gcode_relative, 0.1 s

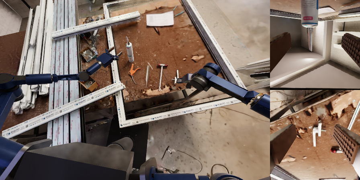R 498 -428 159, 25 1 -97, 0 100 1, 58. L 689 87 236, 85 -49 -18, 50 87 0, 74. Camera 142 -175 874, 34 12 -93, 14 -99 -7

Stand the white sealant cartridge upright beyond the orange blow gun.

M2
